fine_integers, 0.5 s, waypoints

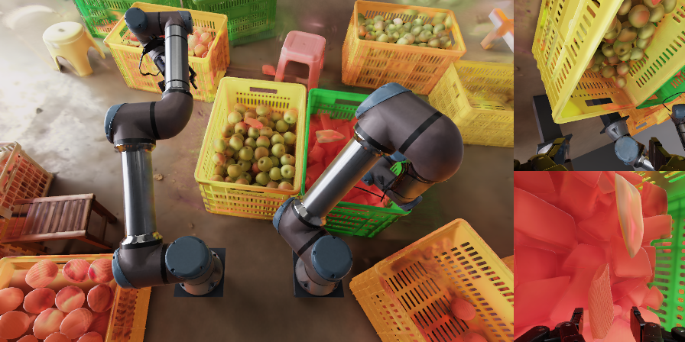R 550 -481 275, 61 0 -79, 79 0 61, 52. L 627 286 498, -67 -55 -49, 36 -82 44, 87. Camera -187 24 1305, 51 -1 -86, 0 -100 2
55011,-48103,27484,18419,18397,6325,5216,62731,28638,49810,22991,1840,-11044,8699

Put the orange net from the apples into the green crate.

54916,-48066,30461,18431,18410,6326,6359,62727,28657,49806,22970,1858,-11058,8759
